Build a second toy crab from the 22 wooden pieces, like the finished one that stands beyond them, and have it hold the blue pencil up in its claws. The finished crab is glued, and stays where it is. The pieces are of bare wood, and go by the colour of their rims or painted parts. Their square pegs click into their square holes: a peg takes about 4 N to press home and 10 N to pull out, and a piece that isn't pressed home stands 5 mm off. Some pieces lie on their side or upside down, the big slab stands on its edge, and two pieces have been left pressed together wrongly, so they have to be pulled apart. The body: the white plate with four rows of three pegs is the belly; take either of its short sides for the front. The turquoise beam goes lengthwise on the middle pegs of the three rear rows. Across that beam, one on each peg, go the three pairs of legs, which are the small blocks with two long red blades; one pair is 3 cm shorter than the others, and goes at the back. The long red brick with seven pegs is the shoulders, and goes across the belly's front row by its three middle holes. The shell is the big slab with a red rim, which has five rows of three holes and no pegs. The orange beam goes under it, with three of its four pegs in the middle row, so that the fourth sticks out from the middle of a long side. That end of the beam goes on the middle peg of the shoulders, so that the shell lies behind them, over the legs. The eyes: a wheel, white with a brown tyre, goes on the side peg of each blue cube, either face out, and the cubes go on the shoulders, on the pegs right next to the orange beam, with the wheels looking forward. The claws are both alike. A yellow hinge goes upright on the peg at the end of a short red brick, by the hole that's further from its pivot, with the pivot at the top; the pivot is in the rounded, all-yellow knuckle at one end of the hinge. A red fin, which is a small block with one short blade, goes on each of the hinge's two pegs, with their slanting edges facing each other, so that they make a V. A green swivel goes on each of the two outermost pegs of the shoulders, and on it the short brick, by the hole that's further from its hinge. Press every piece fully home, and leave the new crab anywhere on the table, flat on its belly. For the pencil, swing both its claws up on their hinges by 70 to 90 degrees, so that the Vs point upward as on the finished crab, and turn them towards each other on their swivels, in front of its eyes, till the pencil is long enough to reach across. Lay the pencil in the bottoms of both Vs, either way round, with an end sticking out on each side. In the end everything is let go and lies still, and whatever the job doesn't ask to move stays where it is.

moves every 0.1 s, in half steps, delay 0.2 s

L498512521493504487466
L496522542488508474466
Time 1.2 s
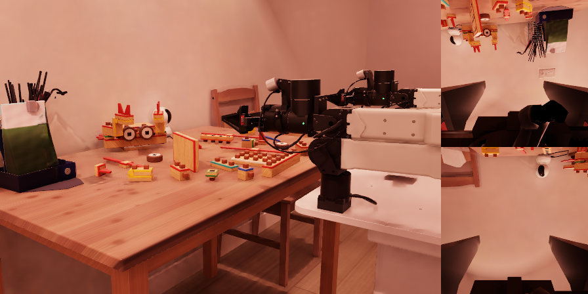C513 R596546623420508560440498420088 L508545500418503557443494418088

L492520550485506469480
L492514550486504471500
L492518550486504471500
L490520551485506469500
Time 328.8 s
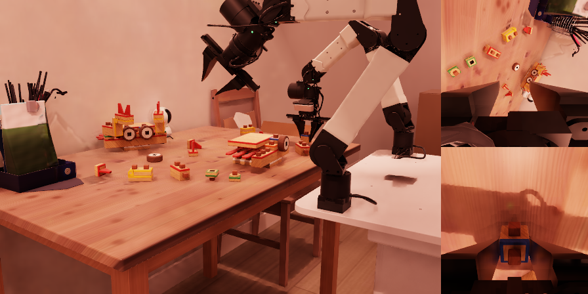C513 R582584642491599490582502443031 L493526503445564553431429514045

L498490504
L497490502
L497490502
L500494503
L500496503
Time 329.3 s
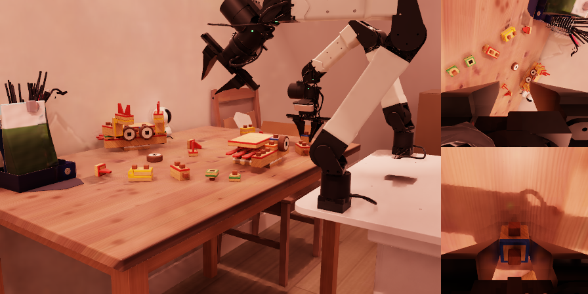C513 R582584642491599490582502443031 L493525503444564553431429513045

hold
hold
hold
R500510500
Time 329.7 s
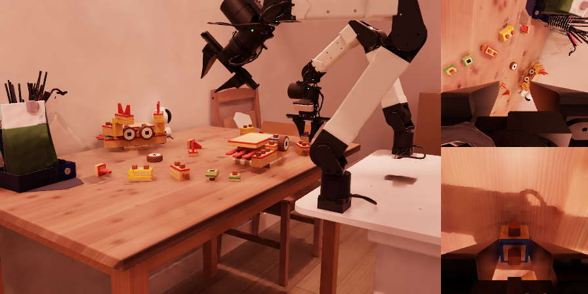C513 R582584642491599490582502443031 L493525503444563554432428513045

R500522500
R498522501
R496514505
R496506505501500502516
R496502505501500502516
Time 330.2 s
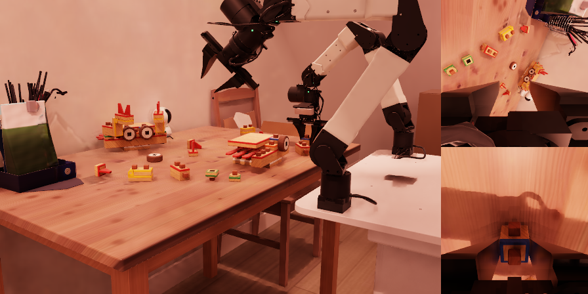C513 R583588641492599490582501443031 L493525503444563554432428513045

R497502502501500502511
R497500502
R497500502
R498498504
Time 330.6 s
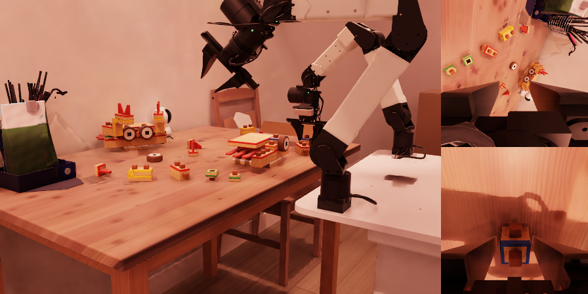C513 R583588641492599490582501443045 L493525503444563554432428513045

hold
R502470506
R504442509
R505428504506500495500
R506430495512500489500
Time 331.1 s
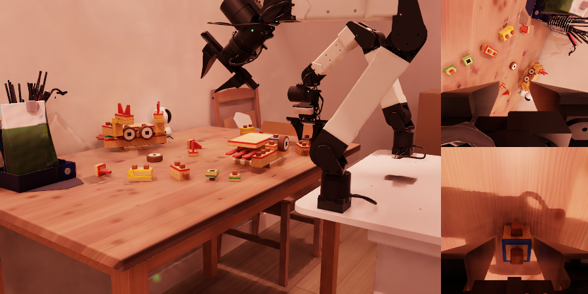C513 R583583643490599491582503443045 L493525503444563554432428513045

R505454489517500483508
R502472489522502482508
R503488493515502487505
R503492500506502495500
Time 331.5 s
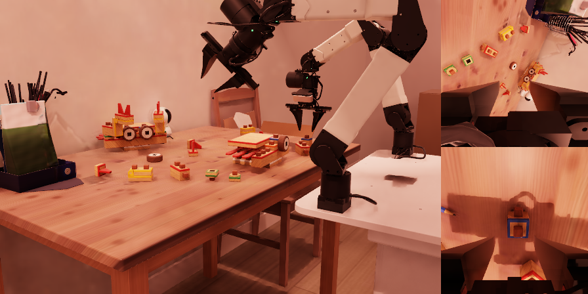C513 R582574642497600499583502444051 L493525503444563554432428513045

R502496503
hold
hold
hold
